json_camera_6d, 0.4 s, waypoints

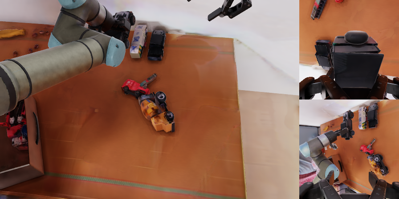R 125 -228 640, -67 34 66, 73 46 50, 75. L -124 -259 991, 28 8 96, -96 -2 29, 77. Camera 856, -5 -52 -85
{"right": {"position": [0.125, -0.228, 0.640], "rotation": [0.136, -0.819, 0.558, 0.733, 0.462, 0.500], "gripper": 0.075}, "left": {"position": [-0.124, -0.259, 0.991], "rotation": [-0.046, 0.997, -0.070, -0.958, -0.024, 0.287], "gripper": 0.077}}

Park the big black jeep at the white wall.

{"right": {"position": [0.125, -0.228, 0.641], "rotation": [0.136, -0.818, 0.559, 0.733, 0.462, 0.499], "gripper": 0.075}, "left": {"position": [-0.213, -0.259, 1.078], "rotation": [-0.118, 0.983, -0.137, -0.989, -0.103, 0.107], "gripper": 0.036}}
